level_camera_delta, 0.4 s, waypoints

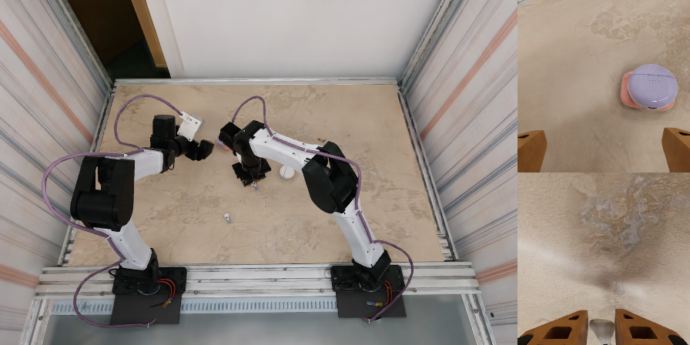R -23 904 473, 0 100 0, 90 0 43, 15. L -198 864 608, 40 61 68, 85 2 -53, 73. Camera 939, 0 87 49, 100 0 0

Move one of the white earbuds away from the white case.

R497521502499500499495 L500500501500500500501
